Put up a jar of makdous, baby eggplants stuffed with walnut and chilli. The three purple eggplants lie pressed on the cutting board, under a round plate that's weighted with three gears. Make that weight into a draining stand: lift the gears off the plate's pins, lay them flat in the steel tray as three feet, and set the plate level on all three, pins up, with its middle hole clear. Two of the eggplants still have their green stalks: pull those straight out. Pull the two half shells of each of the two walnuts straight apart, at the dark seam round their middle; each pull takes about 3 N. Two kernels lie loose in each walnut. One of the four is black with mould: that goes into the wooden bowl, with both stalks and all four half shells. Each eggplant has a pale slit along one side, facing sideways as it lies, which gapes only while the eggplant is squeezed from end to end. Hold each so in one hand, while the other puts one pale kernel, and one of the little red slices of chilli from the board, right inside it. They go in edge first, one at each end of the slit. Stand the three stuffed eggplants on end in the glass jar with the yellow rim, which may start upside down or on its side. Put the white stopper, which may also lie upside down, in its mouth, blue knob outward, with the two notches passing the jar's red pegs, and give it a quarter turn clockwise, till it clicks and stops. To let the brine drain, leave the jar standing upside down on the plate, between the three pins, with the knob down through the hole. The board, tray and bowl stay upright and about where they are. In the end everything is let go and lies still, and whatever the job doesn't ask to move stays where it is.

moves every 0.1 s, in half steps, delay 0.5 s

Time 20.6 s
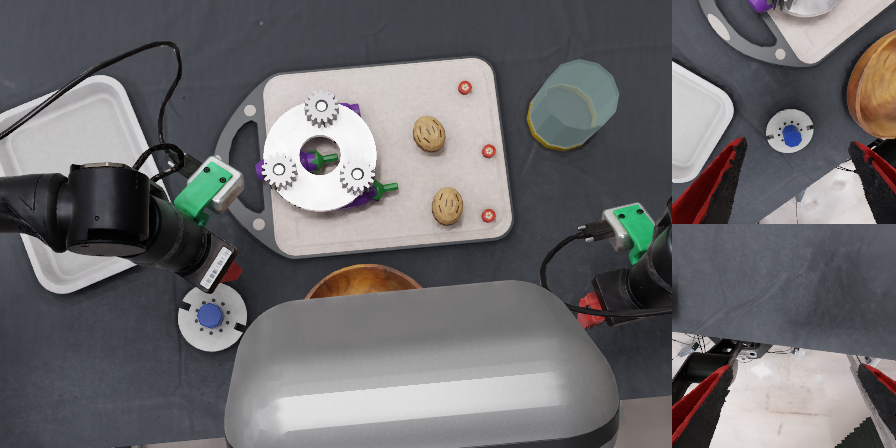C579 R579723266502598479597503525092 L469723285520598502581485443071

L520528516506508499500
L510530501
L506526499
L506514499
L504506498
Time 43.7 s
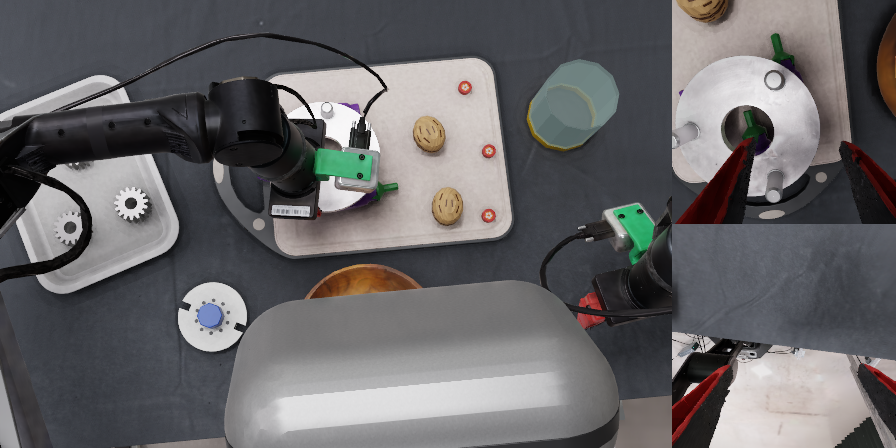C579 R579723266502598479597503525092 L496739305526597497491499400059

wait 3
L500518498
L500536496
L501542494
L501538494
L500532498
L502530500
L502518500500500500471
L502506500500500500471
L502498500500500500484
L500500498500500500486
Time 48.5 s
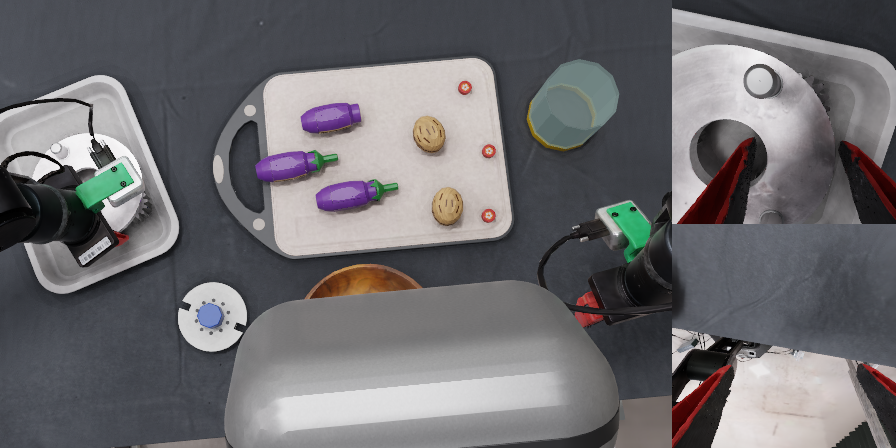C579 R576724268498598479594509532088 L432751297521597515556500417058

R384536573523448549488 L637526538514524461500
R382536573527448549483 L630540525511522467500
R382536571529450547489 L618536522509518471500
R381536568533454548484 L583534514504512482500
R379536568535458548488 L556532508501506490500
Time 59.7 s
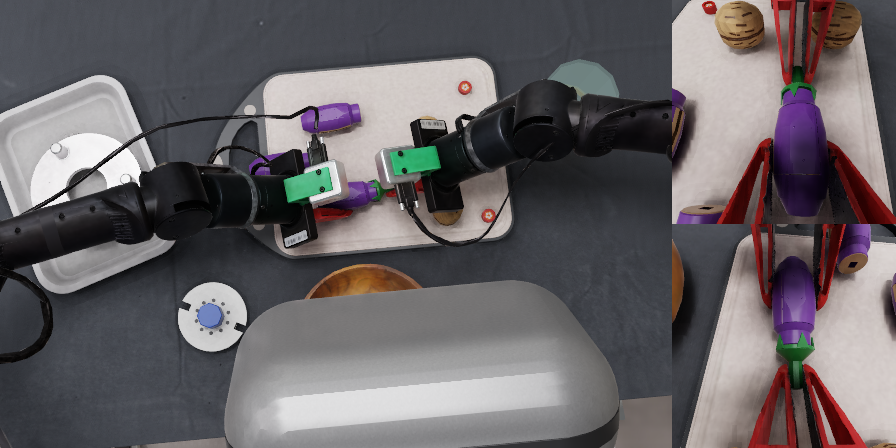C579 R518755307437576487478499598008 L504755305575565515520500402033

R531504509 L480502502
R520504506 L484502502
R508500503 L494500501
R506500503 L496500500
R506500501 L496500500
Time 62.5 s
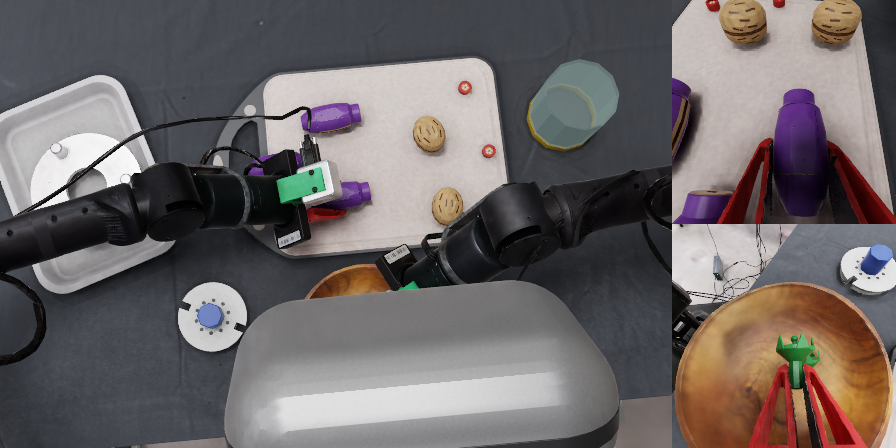C579 R512745262442571461443499582008 L502755305575565515520500402033

R494498495
R494498495
R496498496
R496498496
R496498496
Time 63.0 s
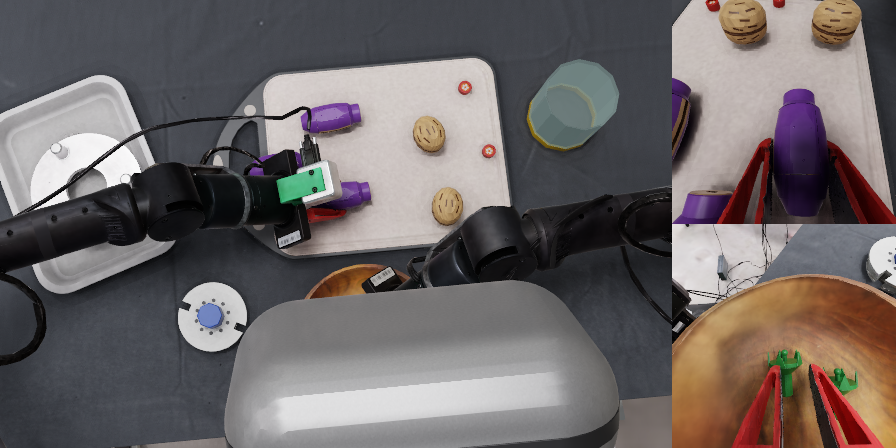C579 R509752258443571459442500581020 L502755305575565515520500402033

R498498498
hold
hold
hold
R508474505 L500500500500500500514
R515448512 L500500500500500500512
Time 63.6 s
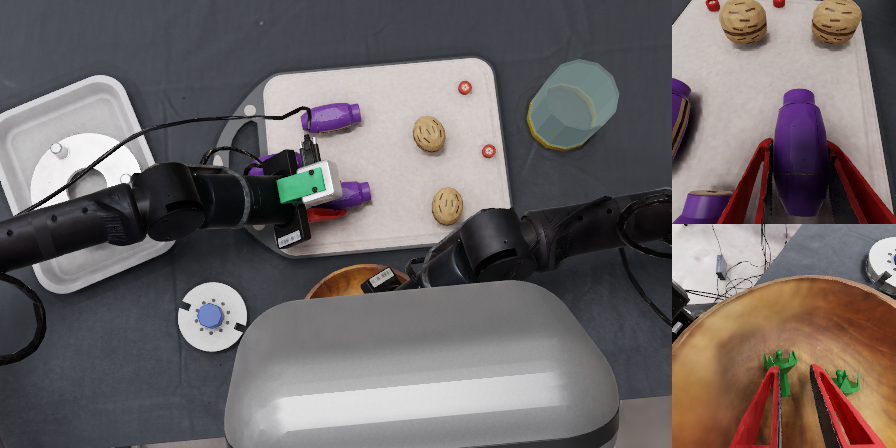C579 R509752258442571460442499581021 L502755305575565515520500402033

R528440539 L488478499500500500507
R543444569502500500500 L478458498
R558452604502502500510 L496436516504486496500
R569458632502504500510 L523424530507474493500
R573466650504508500513 L564466541511466487511
R573466652504508500508 L591514551512456481511
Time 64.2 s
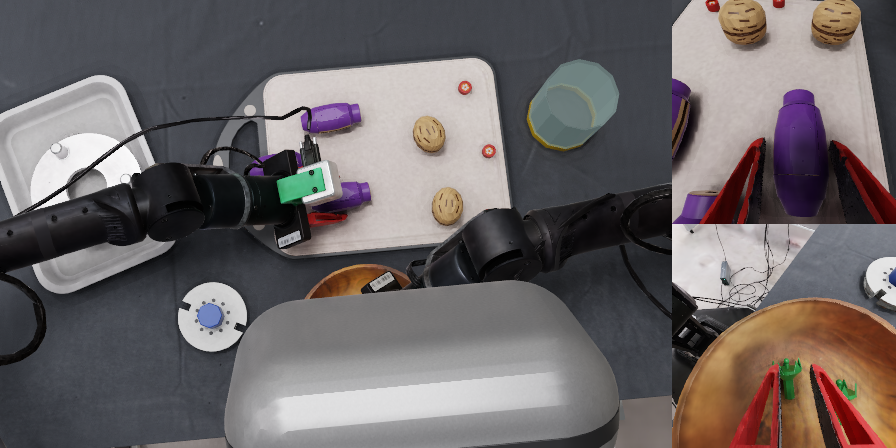C579 R509746257442569457441500581021 L502754304575564515520499402044

R565478653502508500512 L599542536508462483511
R555488654500506500509 L590542521506472484506
R541504653500506502513 L564526521505484492500
R527516649500506504509 L545520515
R513520628498502504511 L529512513
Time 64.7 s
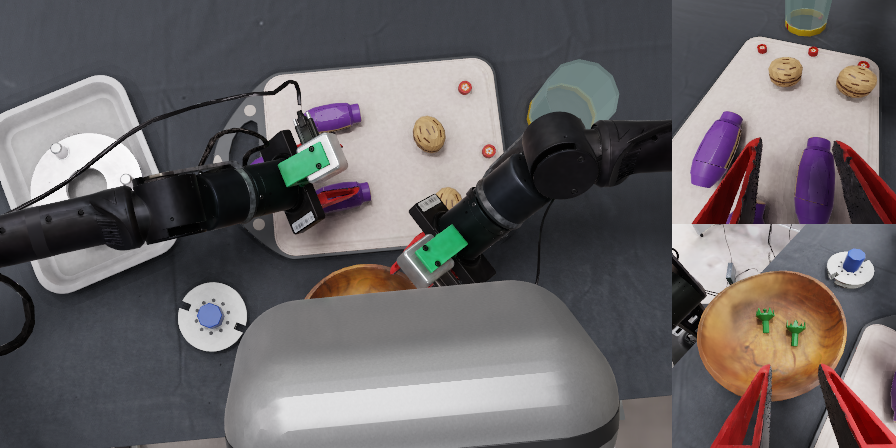C579 R523735279442567454439500579035 L507743312573558536543501410052

R505520613498502502507 L521508512
R489522571500500502505 L513504507
R479524534 L510500503
R480522504 L508498501
R486520497 L506498501
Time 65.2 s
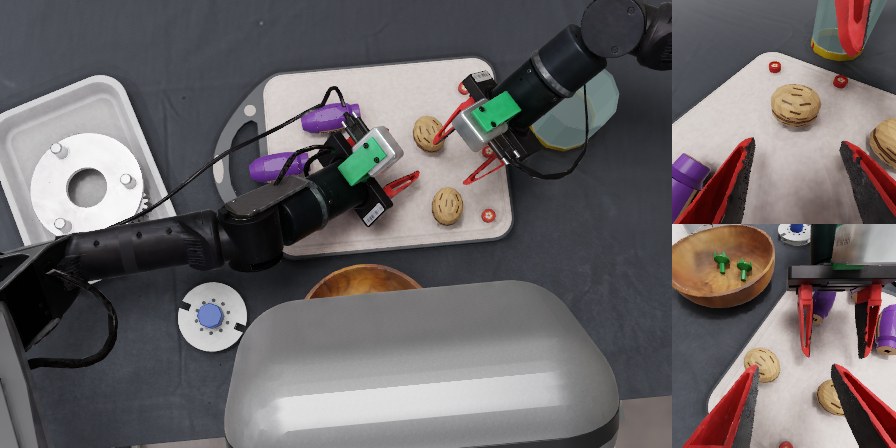C579 R535736312439566456441499581052 L521750318570551550559499419060

R494514495 L506498501
R498506500
hold
hold
hold
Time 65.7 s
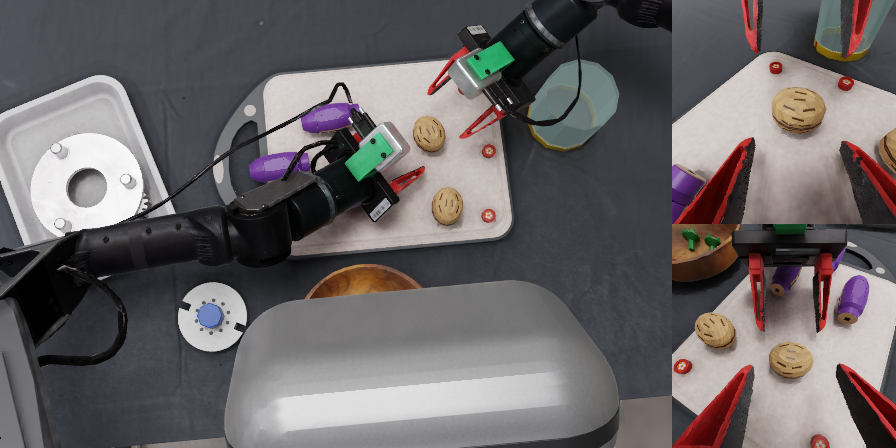C579 R534742327438565456441499581059 L523751319569551551559500419060

R494518497 L511508509
R489536491 L520514516
R483542486 L528514517
R483540484 L529510513
R489522491498500500467 L525508513
R496510496500500500467 L523510512
R500502500500500500479 L515506508500500498466
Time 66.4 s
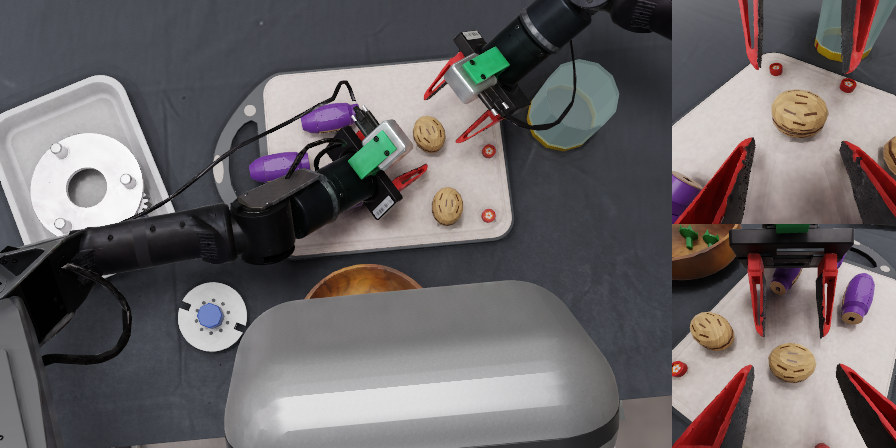C579 R534744327438565456441499581059 L524752320569551551559500419060

R500502502500500500482 L508502501500500498466
R500502500500500500482 L500502500500500500480
R500502500500500500482 L498502500500500500482
R500492498 L498502500500500500482
R500482498 L498502500500500500482
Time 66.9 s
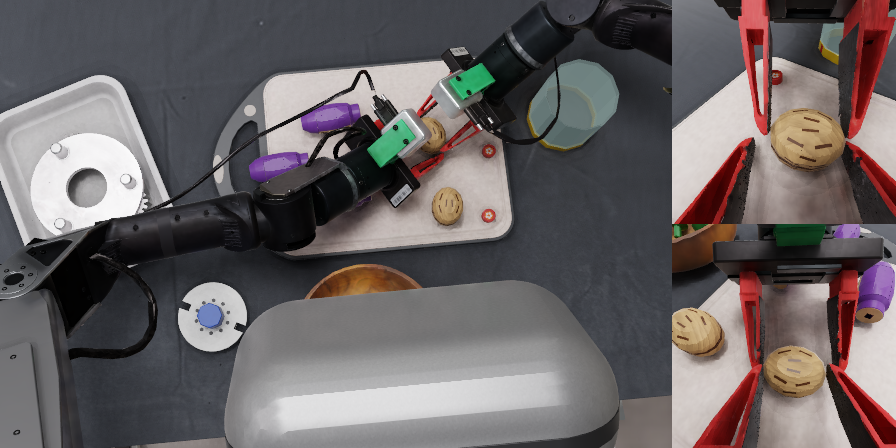C579 R531750325438564455442500581045 L530755325569551551559500419053

R502474502
R500468502
R500464502
R498460504 L496502502
R500472504
R504486504
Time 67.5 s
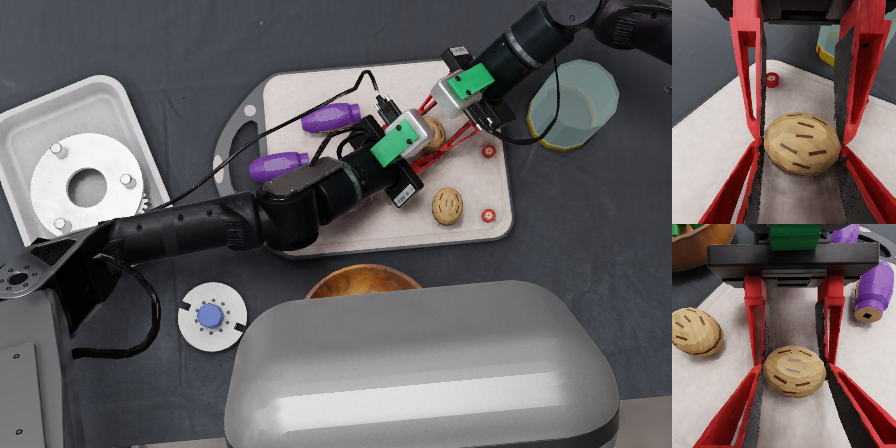C579 R531750325438565456442500581045 L530755325570550551559500419045

R506492505
R504492502
R504492502
R504492504
R504494504
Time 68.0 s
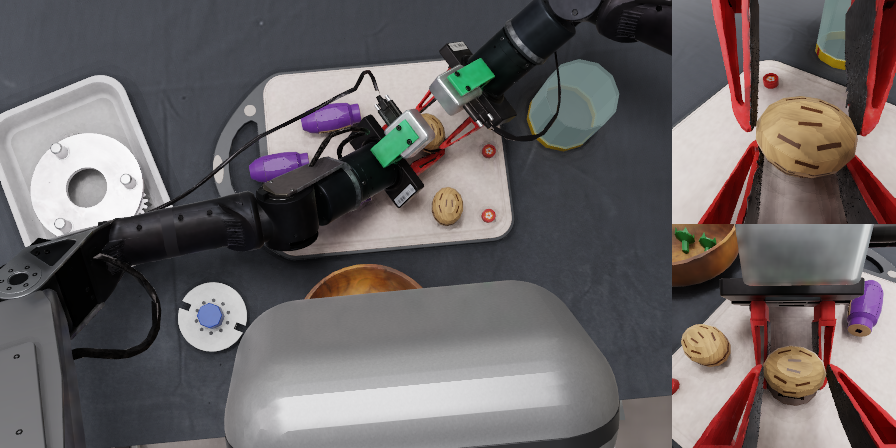C579 R530745324438564455441499581045 L531755325570550551559500419045

R502496502
hold
hold
hold
hold
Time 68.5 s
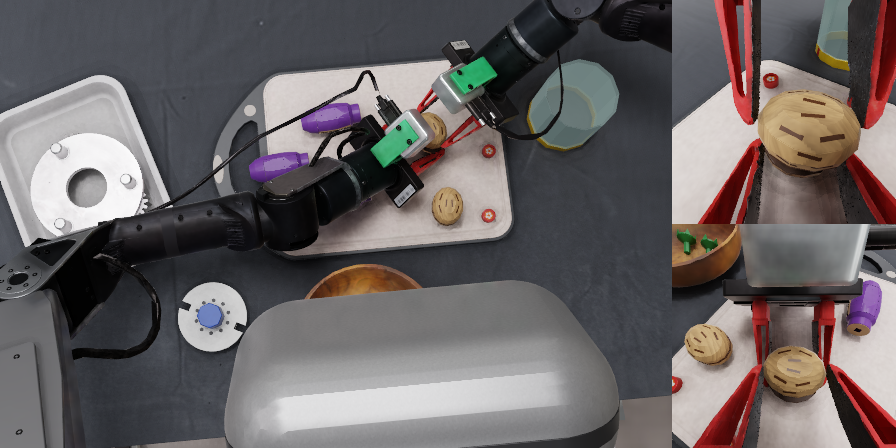C579 R530744324438564455441500581045 L531755325570550551559500419045

R516484504
R533466509
R540460466507500495490
R538460419509502489490
R534466383511500489490
R536472377511500487490
R511486374511500489490
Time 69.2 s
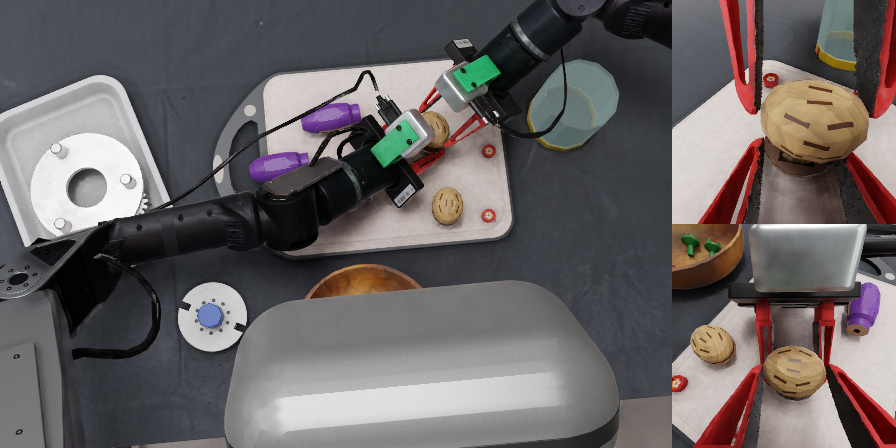C579 R532742324438564455441500581045 L531755325570550551559500419045

R484500374511500491490
R456518375509498493490
R436530377507496493490
R423536382505494494490
R418534377502490496490
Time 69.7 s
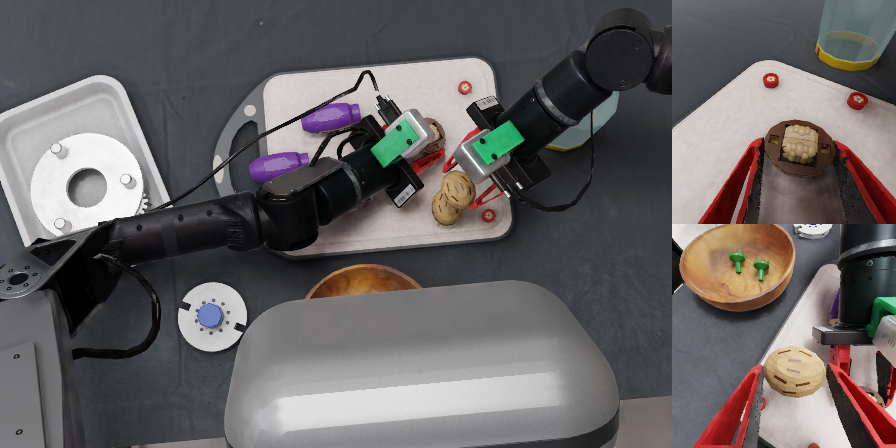C579 R537733301445573460442501581045 L531755325570550551559500419045

R430542399502492498490
R442548418500492500490
R463552448
R477552468
R487534485498498500514
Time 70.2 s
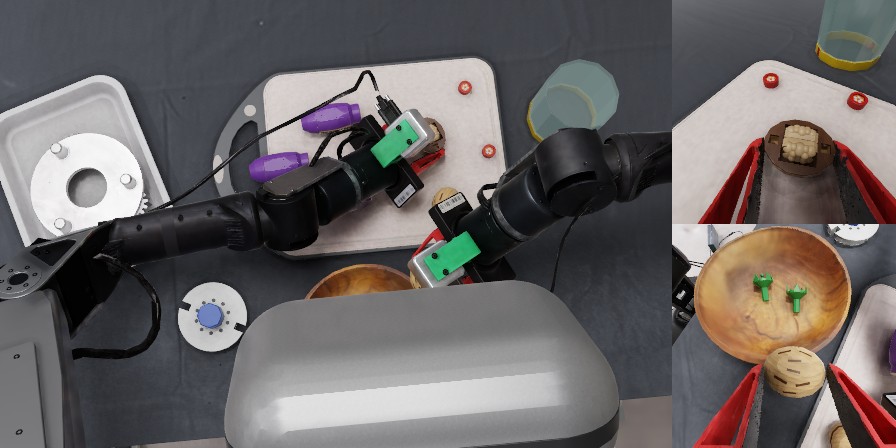C579 R527738276451581468445499583045 L531755325570550551559500419045

R495516489498500500514
R495504493500500502511
R496504498
R496504496
R496504496
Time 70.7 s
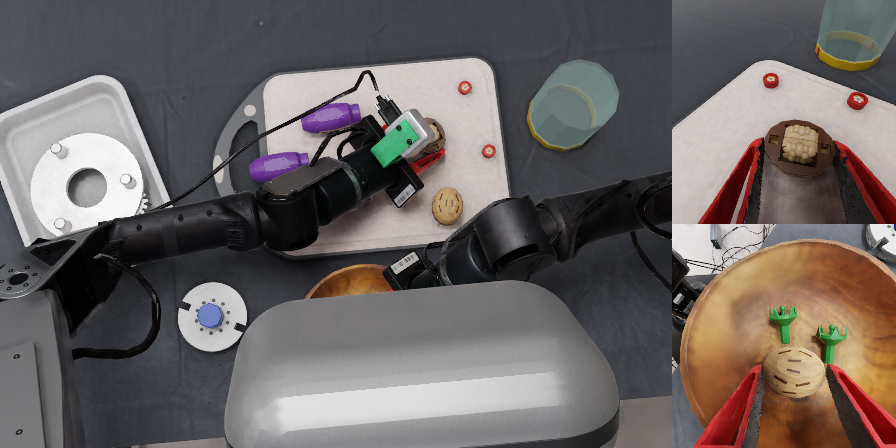C579 R517749263453582467442499581045 L531755325570550551559500419045

R498502498
hold
hold
hold
R504476504 L500500500500500500514
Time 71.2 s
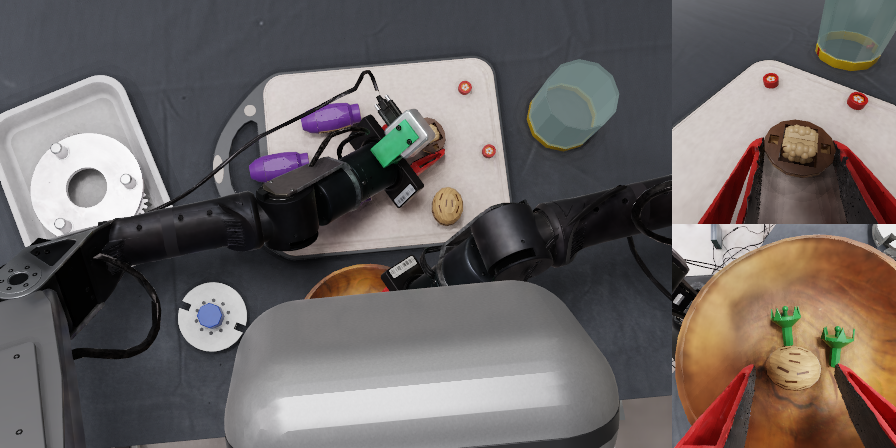C579 R517750262453582467442499581057 L531755325570550551559500419045

R511450507 L500500500500500500514
R532436517499508508500 L489480487498502502511
R553438529498518516500 L476456476498506504500
R596460550491538529500 L462442442494532520500
R624476565486552541500 L450444417490556537500
R629516595483552530500 L484442420486558535500
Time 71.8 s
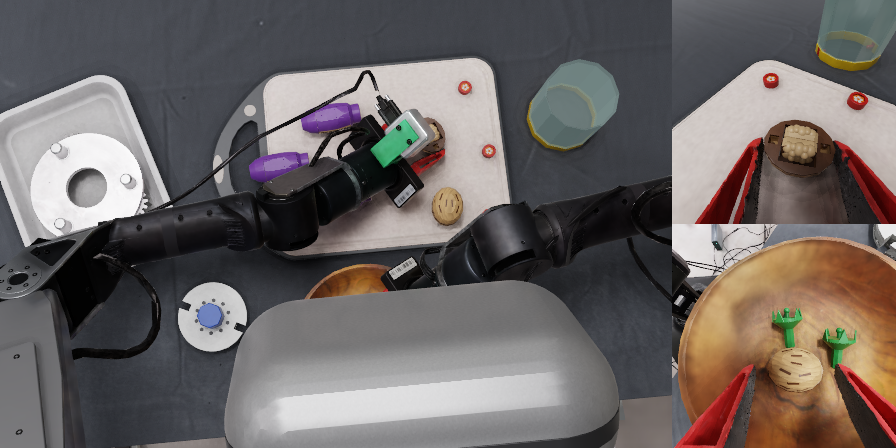C579 R517748261453582466442500581057 L531755325570550551559500419052

R613548614482544522500 L523444430487556529500
R582558625484536520500 L545468452494538518500
R564556619484532520500 L549490475497520506500
R548550603486526517500 L529514487498508502500
R537542588486520517500 L517520496
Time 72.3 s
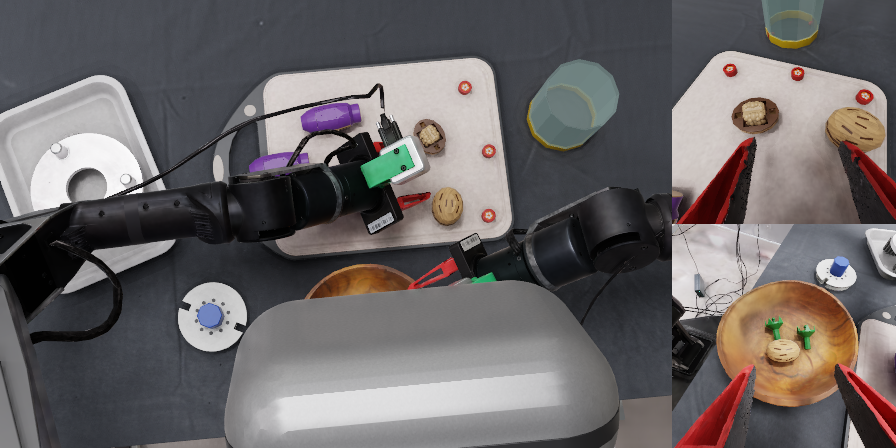C579 R530735270426561473460491591057 L525746309571565527534502406058

R505530549491510511500 L508514497
R482526522493506505500 L506506497
R470514499 L504500500
R474510497
R486504499
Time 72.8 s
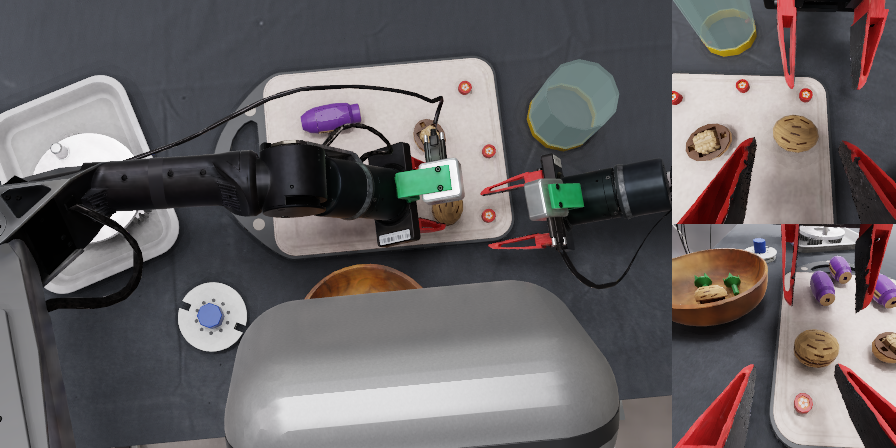C579 R547746298410543489486496599057 L531742301567574508511500401058

R494500499
hold
hold
hold
R486508499500502500506 L508518501
